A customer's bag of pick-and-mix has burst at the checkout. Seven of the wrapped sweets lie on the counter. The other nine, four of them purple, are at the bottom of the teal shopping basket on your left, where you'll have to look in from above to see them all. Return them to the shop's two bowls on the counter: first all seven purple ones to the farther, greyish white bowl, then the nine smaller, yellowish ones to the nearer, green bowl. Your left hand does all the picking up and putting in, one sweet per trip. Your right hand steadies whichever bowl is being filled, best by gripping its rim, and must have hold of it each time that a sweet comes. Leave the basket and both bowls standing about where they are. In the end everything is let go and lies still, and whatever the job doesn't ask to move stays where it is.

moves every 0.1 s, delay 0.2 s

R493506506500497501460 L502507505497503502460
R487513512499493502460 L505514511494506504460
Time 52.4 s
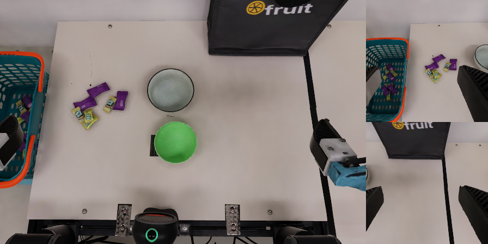C574 R564598280501565576600497501094 L419597281500563577600501499094

R473526526498486503460 L509529522487512508462
R461535537498480505479 L513543532482517510481
R454543546497477506492 L517553540478522511493
R450545548497475507500 L520556543477525512500
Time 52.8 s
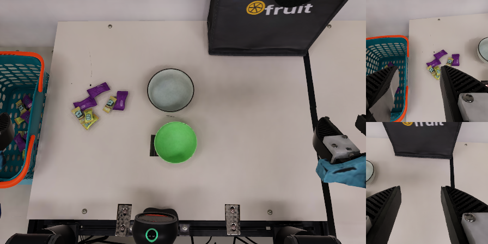C574 R559603284492566575599499511045 L420601285501570572599507492046

R449544549498476507500 L521556545477526511500
R448544548499477507500 L520554546479527511500
R448544548499479506500 L519553546480527510500
R448545547499480505500 L519551546482527510500
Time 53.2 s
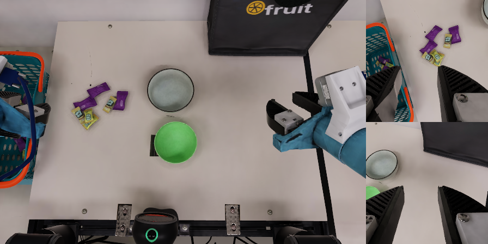C574 R543619298467569565592508538041 L424622299505589546592514463043

R448544546500481504500 L518553544485527509500
R448544546500482503500 L518555542487526509500
R451540546502484503500 L515552538490524508500
R453537545503485504500 L513548537493522507500
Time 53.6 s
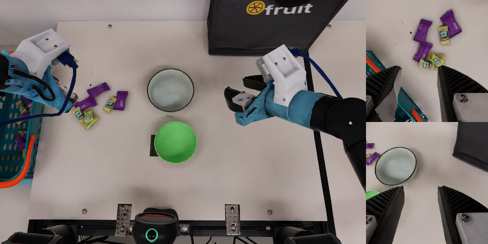C574 R525636313449569551580516559041 L430641313506597523575511435043

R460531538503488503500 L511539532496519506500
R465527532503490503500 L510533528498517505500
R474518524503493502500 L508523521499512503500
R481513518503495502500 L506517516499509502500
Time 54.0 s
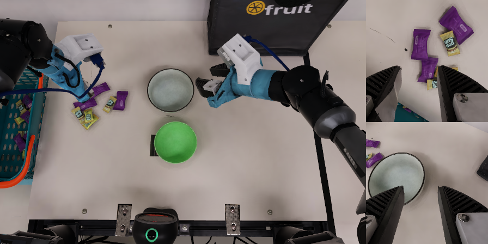C574 R510650326439567542568518571041 L433657323502599512557508418043

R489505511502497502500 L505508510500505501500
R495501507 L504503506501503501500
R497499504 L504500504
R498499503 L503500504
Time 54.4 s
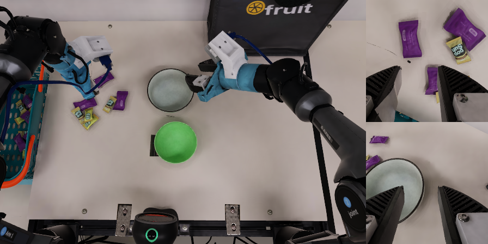C574 R505655330436565540564518575041 L434663327501600510550508414043

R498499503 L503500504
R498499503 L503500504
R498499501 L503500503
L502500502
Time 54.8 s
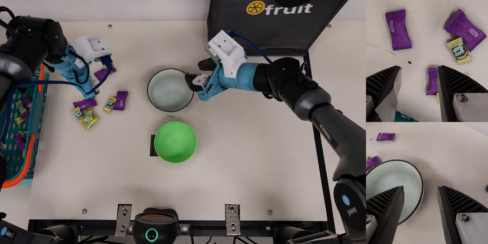C574 R505655331435565540564517575041 L434663328501599510549509413043

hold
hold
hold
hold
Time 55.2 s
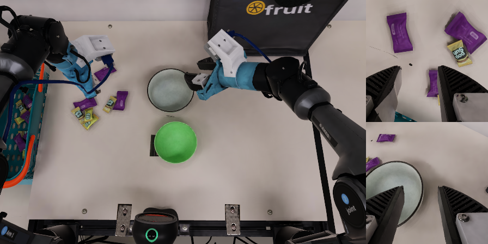C574 R504654331435565540564518575041 L435663328501599511549509413043

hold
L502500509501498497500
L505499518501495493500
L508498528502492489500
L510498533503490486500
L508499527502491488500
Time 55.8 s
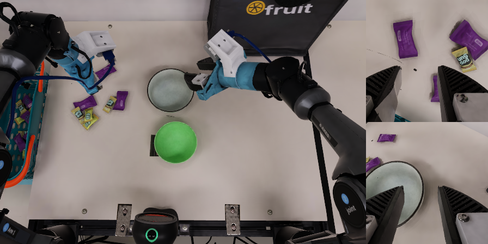C574 R504654331435565540563518575041 L436663333504599513550509414043

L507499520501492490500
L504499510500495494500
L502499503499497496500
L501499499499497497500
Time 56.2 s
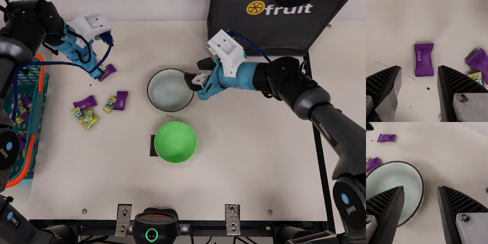C574 R504654331435565540563518575041 L438663342513598517558506419043

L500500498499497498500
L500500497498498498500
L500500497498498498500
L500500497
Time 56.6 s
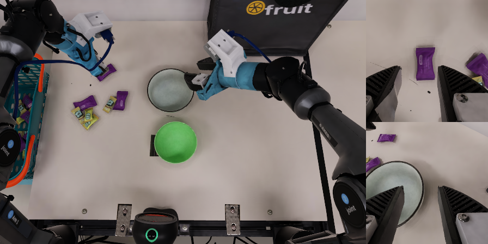C574 R504654331435565540563518575041 L439663343515597517558506419043

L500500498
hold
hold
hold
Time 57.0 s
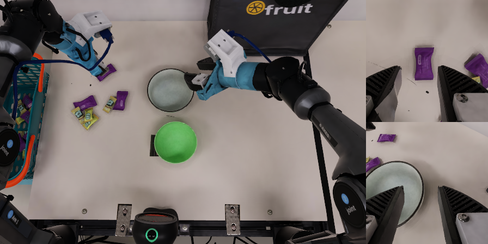C574 R504654331435565540563518575041 L439663342516597517560504420043

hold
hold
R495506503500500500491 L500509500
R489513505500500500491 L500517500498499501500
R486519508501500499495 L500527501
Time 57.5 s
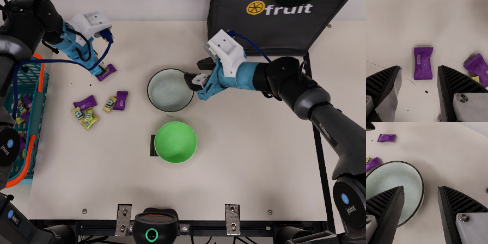C574 R504655331435565540563518575039 L439663342516597516560503420043

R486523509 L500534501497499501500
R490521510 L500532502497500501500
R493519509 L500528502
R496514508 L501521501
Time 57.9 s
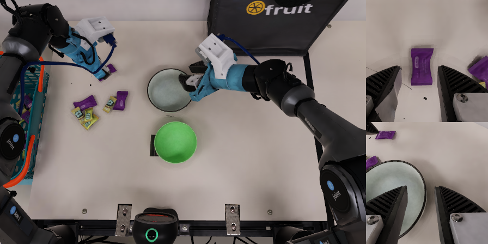C574 R499661333434565538562518576033 L439670342515598513561501421043

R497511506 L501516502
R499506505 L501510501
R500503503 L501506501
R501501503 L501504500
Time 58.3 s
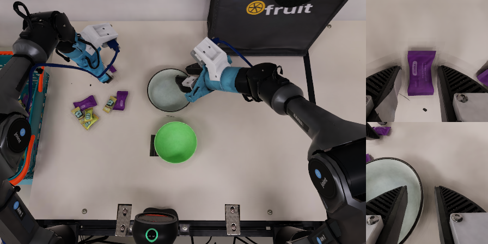C574 R497666334434565539563518576033 L439677342515598511561500421043

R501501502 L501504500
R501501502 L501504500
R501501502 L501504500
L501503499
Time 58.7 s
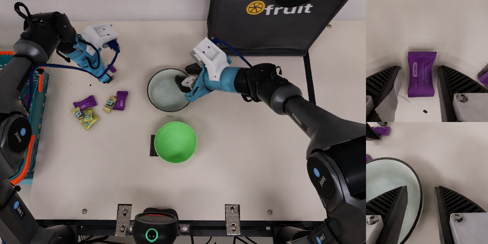C574 R497666335434565539563518576033 L439677343515598512561500421043

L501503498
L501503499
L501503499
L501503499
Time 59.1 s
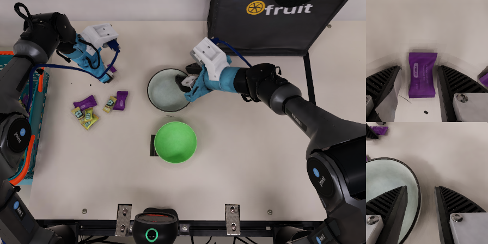C574 R497666335435565540563517575033 L439677343515598512561501421043

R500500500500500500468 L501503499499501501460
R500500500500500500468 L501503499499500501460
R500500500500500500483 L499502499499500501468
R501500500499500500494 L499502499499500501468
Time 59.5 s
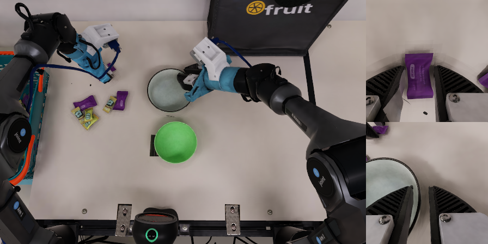C574 R497666335435565540563517575013 L440677343515598512561501421033

R501500500499500500494 L499502499499501501468
R500500500499500500494 L500502499
L500502499
L499502499
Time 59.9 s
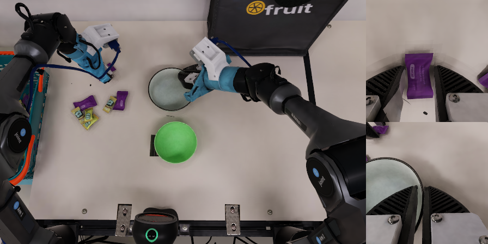C574 R497666335435565540563517576007 L440677343515598512561501421033

L499502499
L499502499
L499502499
L499502499
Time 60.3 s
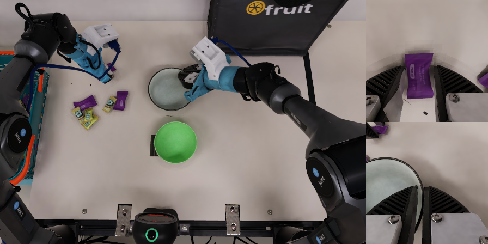C574 R497666335435565540563517575007 L440677343515598512561501421033

L499502499
L499502499
L503491497500502498490
L507480494502504496490
L523462486504509492490
L539445479506512487490
L557437475508514484490
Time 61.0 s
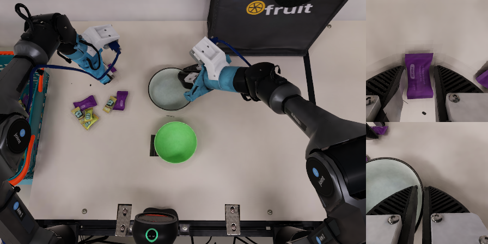C574 R497666335435565540563517575007 L441676342517598512558500419033

L568439471508516483490
L573447468507516483490
L574453466506516484490
L567460468505514486490
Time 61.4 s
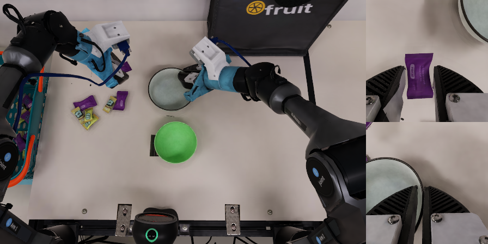C574 R497666335435565540563517575007 L458661335534593516545498411033

L559465471505512487490
L546483479504508490490
L536499486503504493490
L523522494500499498490
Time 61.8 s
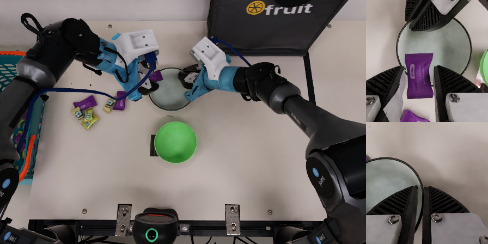C574 R497666335435565540563517576007 L480653324549587511530496405033

L515539498498495502490
L509539502498489504490
L506532504498484504490
L503513505499482503490
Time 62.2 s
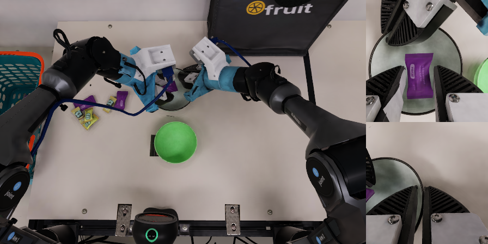C574 R497666335435565540563517576007 L488663320549587510530494405033

L501501504500484502490
L499497502500489501490
R502500501 L498494501500494500490
R502501501 L497493501
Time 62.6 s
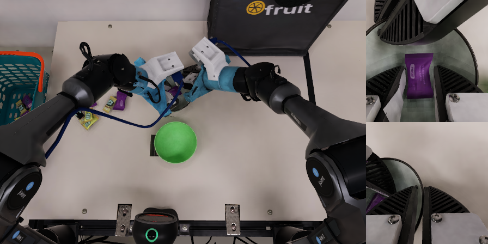C574 R497666335435565539563517576007 L490670321543589517545495411033

L496493501
L496492501
L496492501
L497493501
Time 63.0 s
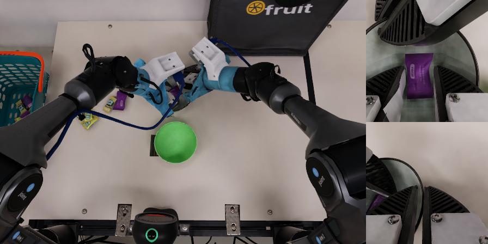C574 R497666335435565539563517576007 L490670321542589518548495412033

L499494501
L500495501
L500496501
L501497501
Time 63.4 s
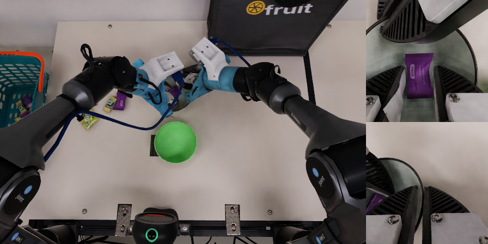C574 R497666335435565539563517576007 L489669321542589518548495413033

L501498501
L501498501
L501498501
L501499501
L501499501
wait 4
L501499501500500500514
L501499501500500500509
L500500500500500500507
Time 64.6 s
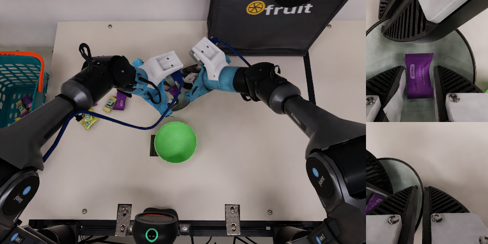C574 R497666335435565539563518576007 L489669321542589518548495413033

L499503499
L499503499
L499503499
L500491500503500501500
